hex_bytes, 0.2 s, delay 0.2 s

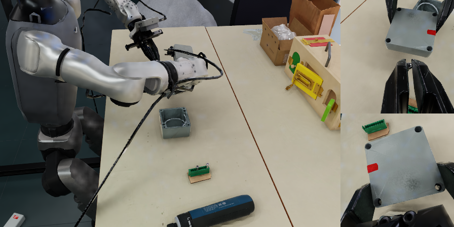R 6 505 712, -29 71 64, 92 2 40, 75. L -39 467 796, 50 57 -65, -79 0 -61, 6. Camera 580, 0 65 76, 100 -1 0

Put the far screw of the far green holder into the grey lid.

8008008008008008003F986C7E286E7AD80F840F9F
